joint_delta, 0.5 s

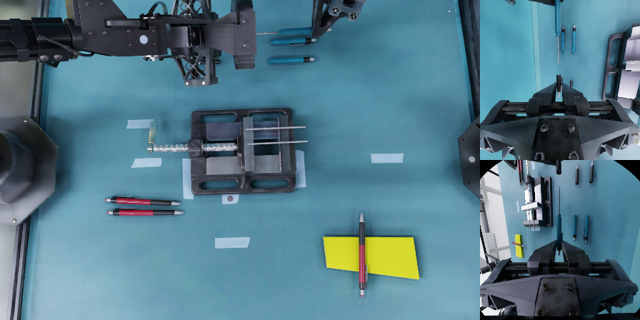R joints -48 19 5 35 77 -55, 220 -112 124, -47 33 -82, 87 0 -50, 8. L joints 20 7 23 34 33 -1, 211 60 118, 45 -34 -82, -88 -2 -48, 8. Camera -156 1 782, 22 3 -98, -1 -100 -4

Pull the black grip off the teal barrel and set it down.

R500500500500500500492 L590552541062456882492
